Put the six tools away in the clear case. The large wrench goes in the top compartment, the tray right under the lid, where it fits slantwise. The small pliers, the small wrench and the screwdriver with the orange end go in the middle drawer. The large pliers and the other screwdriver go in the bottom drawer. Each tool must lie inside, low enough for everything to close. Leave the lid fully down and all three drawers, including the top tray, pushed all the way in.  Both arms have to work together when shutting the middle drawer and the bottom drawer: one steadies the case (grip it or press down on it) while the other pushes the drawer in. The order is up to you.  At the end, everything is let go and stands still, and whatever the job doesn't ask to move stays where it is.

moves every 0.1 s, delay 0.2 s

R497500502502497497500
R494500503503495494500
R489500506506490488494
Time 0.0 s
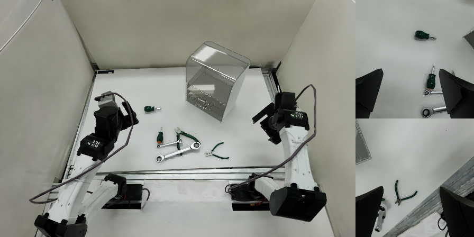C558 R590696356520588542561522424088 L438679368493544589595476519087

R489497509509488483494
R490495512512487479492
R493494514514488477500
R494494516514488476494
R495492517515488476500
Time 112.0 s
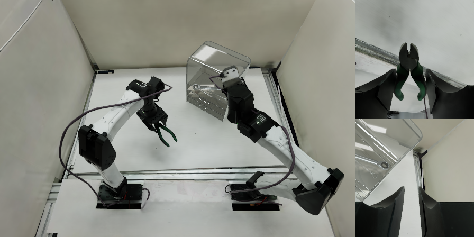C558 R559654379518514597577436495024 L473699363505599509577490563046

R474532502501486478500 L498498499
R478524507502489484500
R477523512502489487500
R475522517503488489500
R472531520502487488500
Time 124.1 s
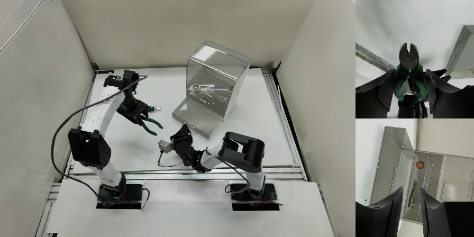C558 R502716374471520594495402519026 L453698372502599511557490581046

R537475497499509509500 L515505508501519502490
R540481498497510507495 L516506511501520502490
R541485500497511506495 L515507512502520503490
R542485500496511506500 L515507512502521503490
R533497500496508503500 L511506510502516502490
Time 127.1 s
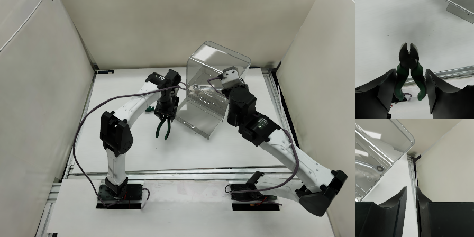C558 R563646384527511596581444483013 L484705379506599516595499470046

R502513539496506514500 L517510512503523505490
R500515540496505515495 L515509512504522505490
R500516542497506516495 L515509512504523505490
R502515538497506513500 L513507512504519504490
R504517543496507514500 L517508512504522505490
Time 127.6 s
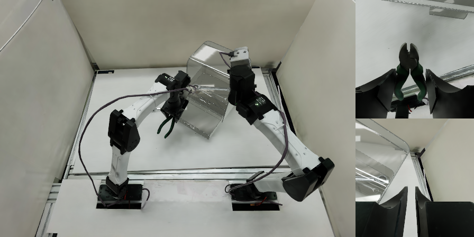C558 R566644396536516592588461473007 L490707380507598516585503448046

R504520544496507515500 L518510512504523505490
R504516539496506513500 L515508512504520505490
R505519541496507515500 L516509511504521505490
R505521543495508516500 L517509511504522506490
R505519538496507514500 L514508512504519505490
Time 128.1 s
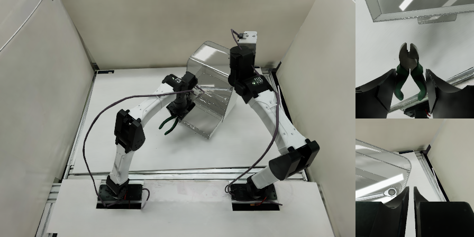C558 R570644410544523587589479461007 L496709382509598518569507428046

R507522542495508515500 L517510511504522505490
R508527541493508515500 L517511510504524506490
R506523535494506512500 L514509510504520505490
R506527529493505510500 L517509511504522505490
R505532522491503508500 L518509512505524506490
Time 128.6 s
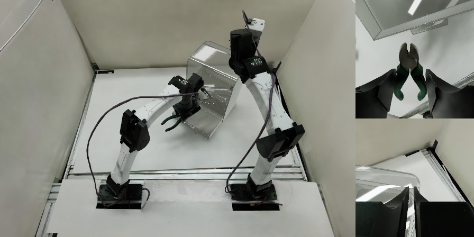C558 R573642424549529583586498450007 L502710384510598519549512414046

R502524518493502506500 L522509514506527506490
R502524514493501504500 L523512512505529507490
R502527509492500501500 L523513511505530508490
R501525508493499500500 L523512512505531508490
R501522510494499500500 L521512511506531509490
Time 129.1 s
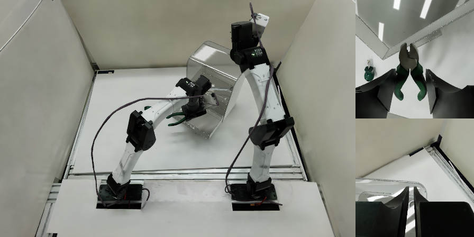C558 R573644427549533580585502447007 L510712386512597521524517405046

R501522510494499499500 L520511511506531509490
R501521509494499499500 L519511510506531509490
R500517507495499499500 L521511511506531509490
R500509504497499499500 L521512511506531509490
R500503501 L521513511506531509490
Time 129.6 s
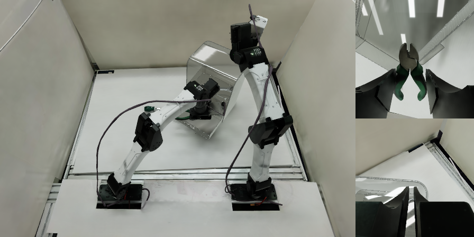C558 R574648429549537579585500447007 L518714389514597522489524403046

L520518510506531509490
L520521510506531509490
L520531511506527508490
L522541513506524506490
L519548514505516504490
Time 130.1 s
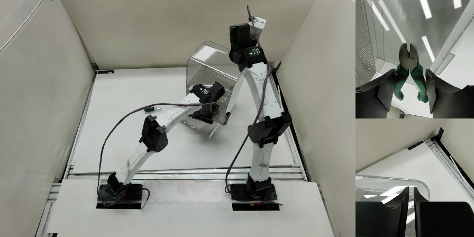C558 R573649429548538579585500448007 L525719391515597522456526414046

L515552513504510503490
R501498499 L512543513504506501490
R501497499 L510534511504504500490
R501496499 L509521510504503500490
R501494499 L508513509504502500490
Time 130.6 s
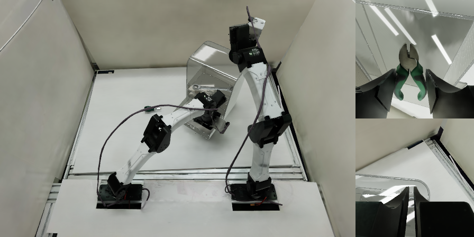C558 R573651429548539579585498448007 L528733392514597521444525421046

R500494499 L506510508503502500523
R500494499 L505509506503502501523
R500494499 L504509506502502501522
R501494499 L504509505
R500495499 L503510503
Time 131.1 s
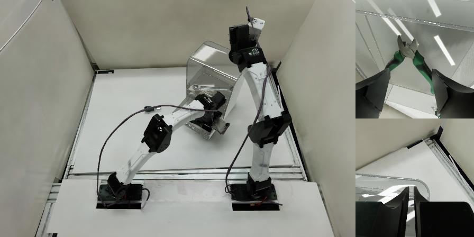C558 R573651429548538579586498448007 L529734394515596523444528422068

R500495499 L502509502
R501495499 L501506500
R501495499 L500492499
R500496499 L499480497
R500496499 L497470495
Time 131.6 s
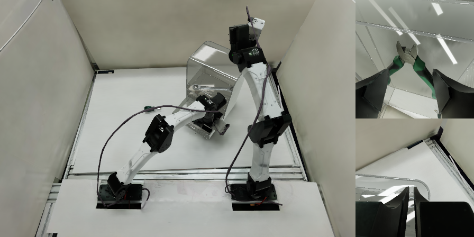C558 R573651430548538579586498448007 L530737395514596523443527423068

R501496499 L494469493
R500496499 L492469492
R500496499 L491474491498499502500
R501496499 L490481490497499503500
R501497499 L489488490497499504500
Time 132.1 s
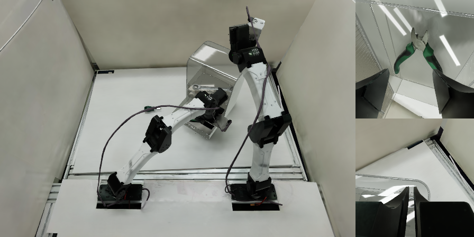C558 R573650430548538579585499448007 L531725396518595526444532424068

L490490490497499504500
L490494491496499504500
L491494491496499504500
L491495492496499504500
L490497491496499504500
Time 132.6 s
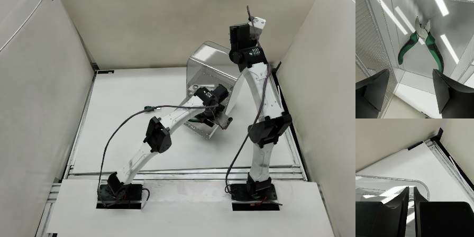C558 R573649429549537579585499448007 L531720395518595527444532424068

L489500490496499504500
L489502491496499504500
L491503492496499504500
L494496494
L495493495
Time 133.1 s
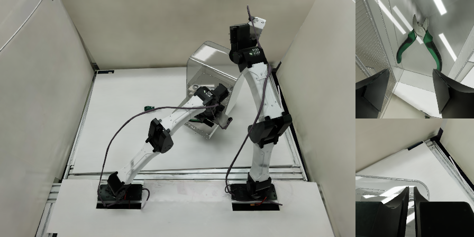C558 R574649429549537579585499448007 L529721394515596524443529423068

L494498494
L493504494497499503500
L495506495497499503500
L497505497
L499504499
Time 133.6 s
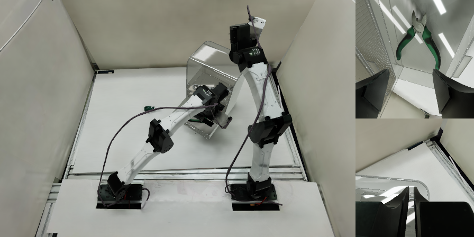C558 R574649429549537579585499448007 L528718393515596524443529423068

L501501500
L502497501
L502495501
L502496501
hold
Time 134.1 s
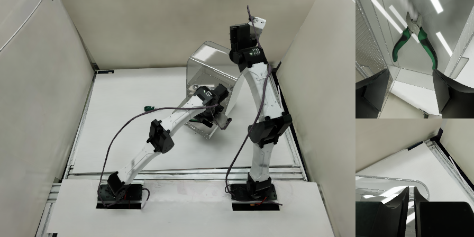C558 R574649429549537579585499448007 L528719393514596524443528423068

hold
hold
hold
hold
hold
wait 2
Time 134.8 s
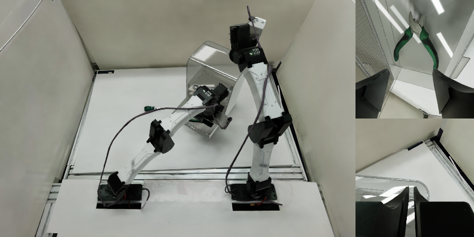C558 R574649429549537579585499448007 L528720393514596523443526422068

L490499503498498498500
L479499506497496496500
L467498509495493494500
L460487514496491490500
L469462529502489481500
L471461530503488479500
L474471520500491484500
L472478514498492485500
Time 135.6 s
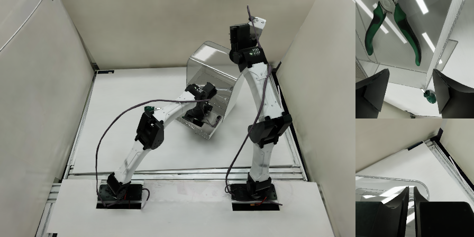C558 R574649429549537579585499448007 L510722396513598515454519413068

L472480513497492486500
L465480512496491486500
L474477511499493487500
L473479511499493487500
L472482510498493487500
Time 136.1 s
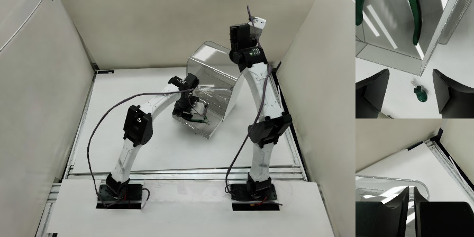C558 R574649429549537579585499448007 L497721401520598510466516407068

L467486511497492486500
L473486510498494488500
L470488511499494488500
L472488510499495487500
L468490509498494487500
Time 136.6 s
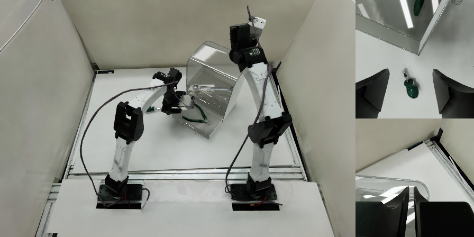C558 R574649429549537579585499448007 L484722405526596507480512403068

L475488509500496488500
L472489511500495488500
L472491510500496488500
L468494510498495487500
L475494508499497489500
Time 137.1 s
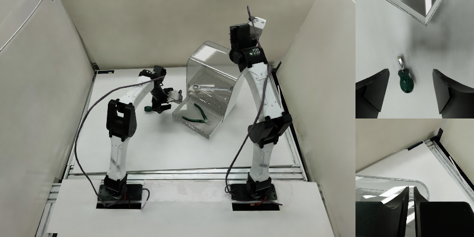C558 R574649429549537579585499448007 L471724409534594504492507401068

L475497507498497490495
L480500506498498490495
L482502505497498490495
L482504504497498491500
L483504503497498492500
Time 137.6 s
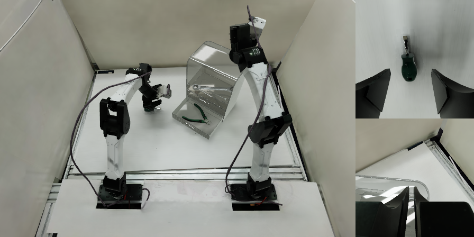C558 R574649429549537579585499448007 L461724413541591506501506400063

L490502501497500493500
L494500500498501493500
L496499500498501494500
L494500499498500494500
L492500500498500494500
